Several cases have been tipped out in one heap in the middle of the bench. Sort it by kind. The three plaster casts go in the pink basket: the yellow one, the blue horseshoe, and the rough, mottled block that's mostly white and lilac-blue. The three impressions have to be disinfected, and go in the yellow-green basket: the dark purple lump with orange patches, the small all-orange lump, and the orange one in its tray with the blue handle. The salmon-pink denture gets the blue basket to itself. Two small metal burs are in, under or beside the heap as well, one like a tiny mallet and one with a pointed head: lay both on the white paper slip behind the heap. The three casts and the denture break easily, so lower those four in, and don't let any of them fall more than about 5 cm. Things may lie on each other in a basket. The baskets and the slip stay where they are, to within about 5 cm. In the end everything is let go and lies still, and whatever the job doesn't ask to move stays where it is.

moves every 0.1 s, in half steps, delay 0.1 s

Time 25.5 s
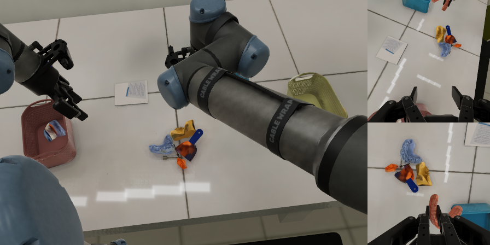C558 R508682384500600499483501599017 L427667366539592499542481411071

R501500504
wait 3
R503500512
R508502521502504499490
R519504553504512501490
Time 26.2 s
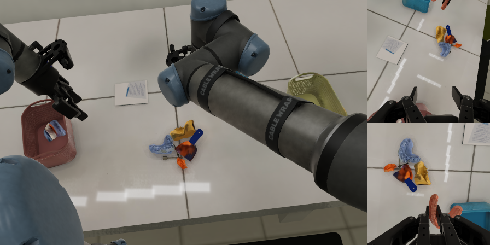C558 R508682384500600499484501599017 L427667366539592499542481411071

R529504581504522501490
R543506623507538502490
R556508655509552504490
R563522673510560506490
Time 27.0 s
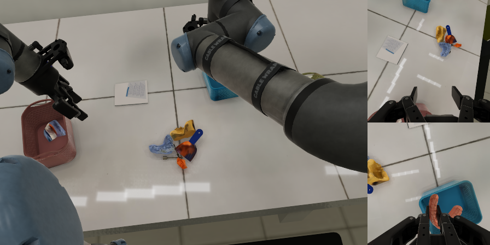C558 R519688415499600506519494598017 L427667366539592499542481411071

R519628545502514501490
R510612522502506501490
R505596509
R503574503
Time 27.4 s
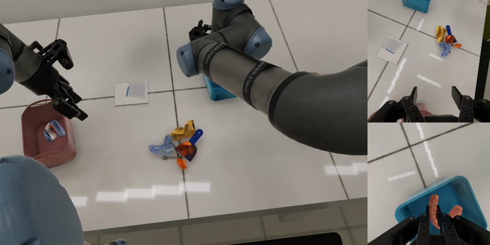C558 R521702421499600507525493597017 L427667366539592499542481411071

R502558499
R502538499
R501524498
R501514498
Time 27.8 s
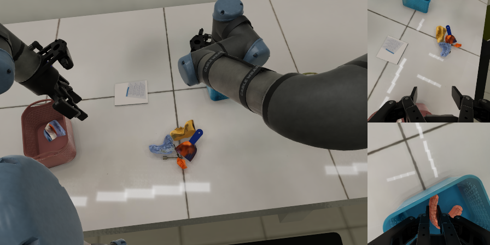C558 R521709421498600508525493597017 L427667366539592499542481411071

R499508498
R499506498
R499504498
hold
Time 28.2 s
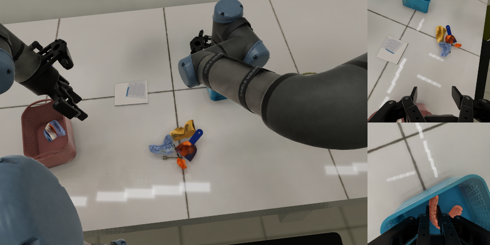C558 R521709421498600508525493597017 L427667366539592499542481411071

hold
R500500500499500498514 L510506497
R500500500500500500511 L520514497499500502500
R500488500500500500511 L549532490501502510500
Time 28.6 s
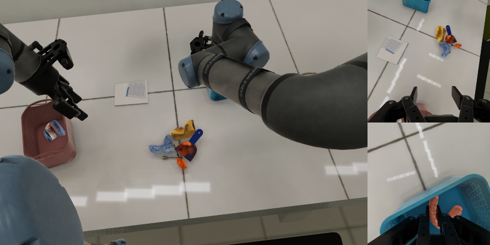C558 R521710421499600507525493597017 L427667366539592499542481411071

R499476498500500500511 L577550485500504516500
R501440498500500500507 L612572477502506531500
R501406498 L639592471503508541500
R499360498499500504500 L659604468504510551500
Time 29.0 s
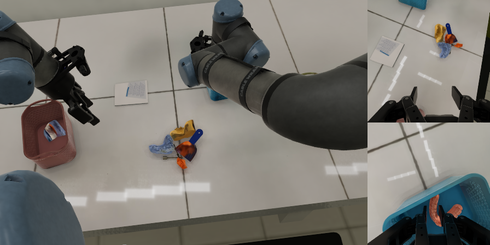C558 R521707420499600507525494597028 L437674364531595498542484411071

R499326498498500509500 L673612464505512555500
R506320477498500515500 L663608467506512550500
R517326456497500519500 L653600467504510545500
R536358407497500526500 L620578475505508532500
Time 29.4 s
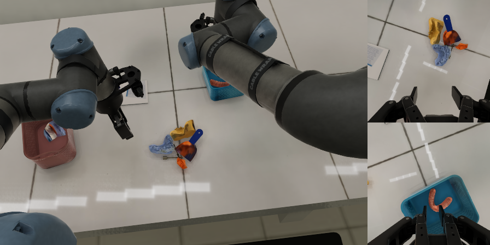C558 R521688419495600506525496597028 L457687360510600498540495408071

R553388363497500532500 L592560480502504522500
R567418323496498537500 L559538488502502514500
R575436300494498539500 L535524492502502508500
R580448289494498539500 L517512495
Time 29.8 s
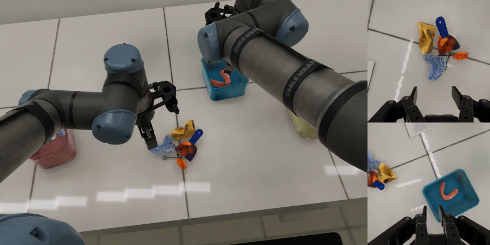C558 R528675402482598504525501597028 L468693358501600499538499408071

R582454282494498539500 L510508497
R576460296497500534500 L504504499
R570464312498500530500
R556472351498500521500
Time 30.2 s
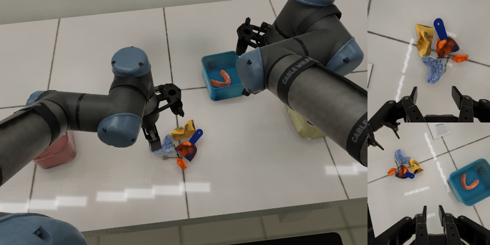C558 R537670377467594501524507597028 L469694358500600500538500407071

R543478386498500515500
R527486428500500508500
R517490456
R510494476
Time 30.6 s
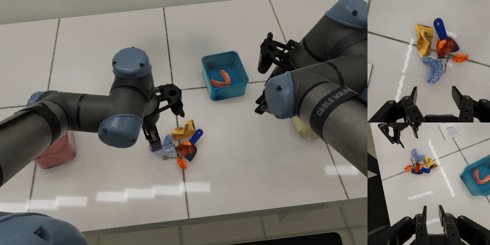C558 R542667364462592501523509597028 L469694358500600500538500407071

R505496488
R503496495
R501496498
hold
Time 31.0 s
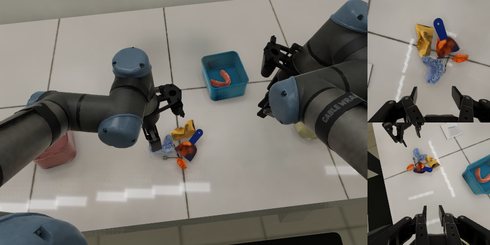C558 R542667363461592501523509597028 L469694358500600500538500407071

hold
hold
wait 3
L509502504500500500505
L521506507500500500505
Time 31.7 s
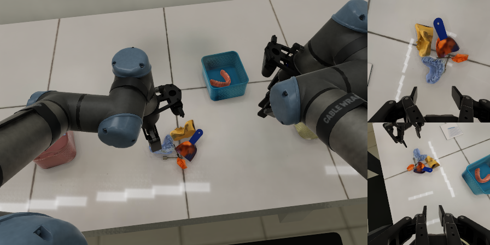C558 R542667363461592501523508597028 L469694358500600500538500407071

L535524513500500500505
L549544518500500500505
L540564516
L530580512
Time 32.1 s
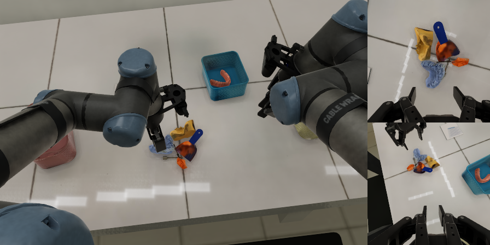C558 R542667363461592501523508597028 L473698359500600500538500407076

L519580507
L509574502
L506564498
L503554497
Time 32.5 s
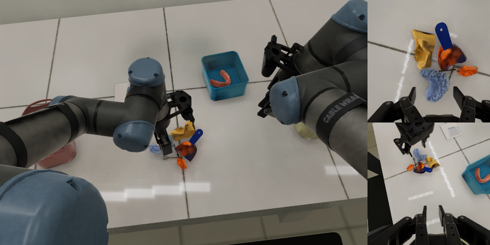C558 R542667363461592501523509597028 L475706360500600500538500407076

L501538498
L501524498
L502514499
L502508499
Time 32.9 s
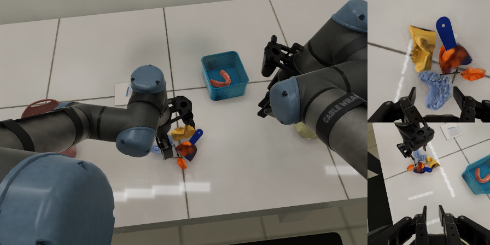C558 R542667363461592501523509597028 L475711360500600500538500407076

L502504499
hold
hold
hold
L499500498500500500460
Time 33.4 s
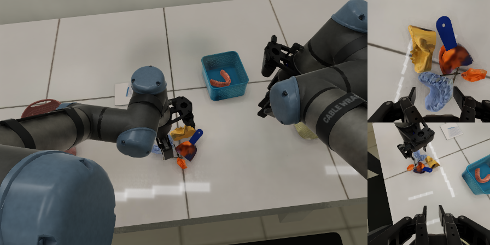C558 R542667363461592501523509597028 L475711360500600500538500407076

L499500498500500500460
L500500500500500500460
hold
L500498500500500500460
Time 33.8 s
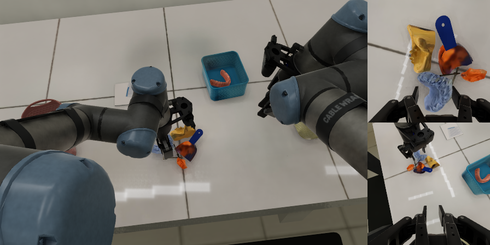C558 R542667363461592501523509597028 L475711360500600500538500407057

L500498500500500500460
L500498500500500500460
L500498500500500500460
L500490500
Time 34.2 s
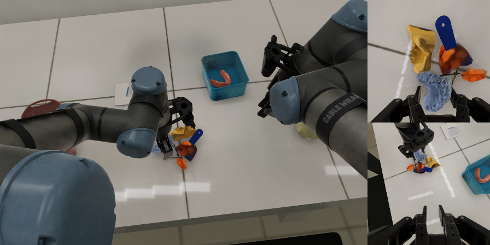C558 R542667363461592501523508597028 L475711360500600500538500407057

L501482502
L501462502
L499442502
L496412501500502500490
L492384502500506500490
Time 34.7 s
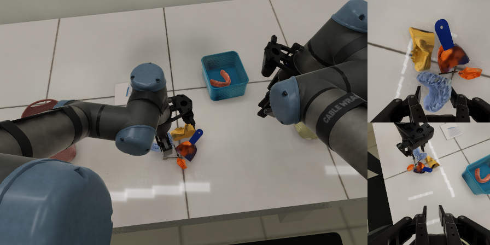C558 R542667363461592501523508597028 L475706360500600500538500407057

L460372505500530500490
L429368507500552500490
L405386510500566500490
L391406510500572500490
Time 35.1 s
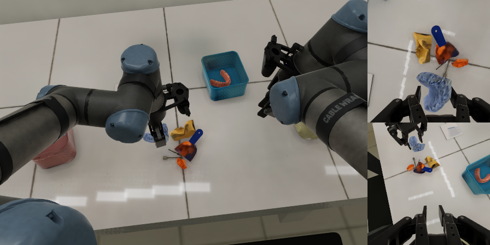C558 R542667363461592501523508597028 L470691360500600500525500403057

L403432509500560500490
L417452509500546500490
L443470506500530500490
L464482504500516500490
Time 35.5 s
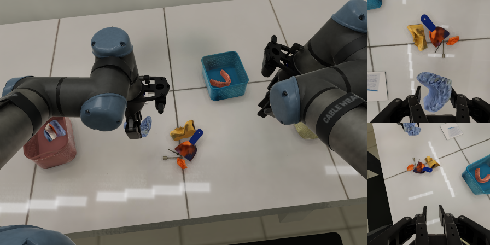C558 R542667363461592501523509597028 L460684361500600500503500400057

L480490503500508500490
L490496503
L494498502
hold
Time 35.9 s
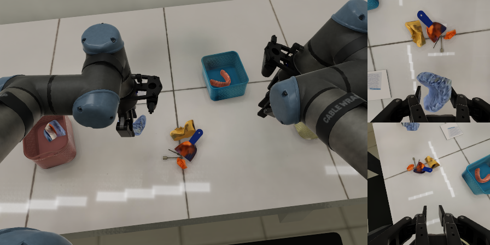C558 R542667363461592501523509597028 L457682362500600499498499400057

hold
hold
hold
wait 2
R491506496498502501510 L489498499500498500490
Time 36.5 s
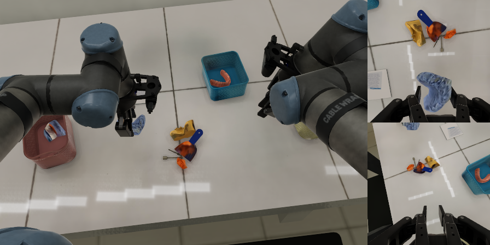C558 R542667363461592501523509597028 L456682362500600500497499400057

R483510490498504499510 L477494500498494501490
R456524477496516495510 L443486497496482501490
R432536465495526489510 L411480494492470502490
R398554448490548480500 L367472492487446504490
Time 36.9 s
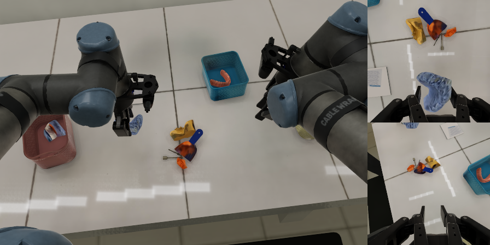C558 R539669361463593501527510596038 L452681362500600499502499400057

R373570434486568473500 L333466489481426505490
R351580421482588466500 L305464486475408507490
R339588414480600460500 L288464485471394508490
R333590410480604458500 L279470483471388508490
